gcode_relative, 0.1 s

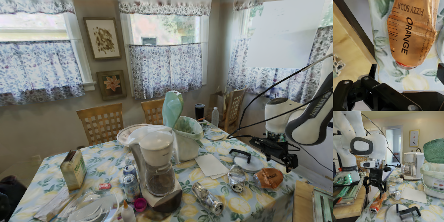R 208 -274 101, -17 -13 -98, 87 -48 -9, 88. Camera 230 476 639, 63 -69 -36, -75 -65 -6

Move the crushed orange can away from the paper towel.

G91 G1 X-0.9 Y-1.9 Z-7.7 A-0.2 B0.0 C-0.1 S87.8
